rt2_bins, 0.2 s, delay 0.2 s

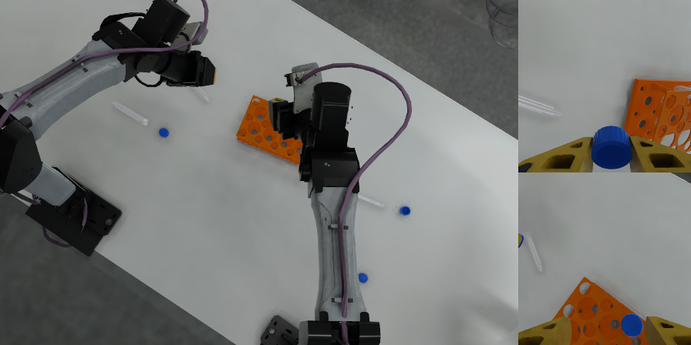R 422 16 181, 37 60 -71, 73 -66 -18, 43. L 384 200 105, 28 -45 -85, 35 -78 52, 20. Camera 211 -50 971, 8 5 -100, 55 -84 0

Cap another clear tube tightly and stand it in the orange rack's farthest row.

0 118 129 133 145 124 131 135 120 113 138 110 128 125 234
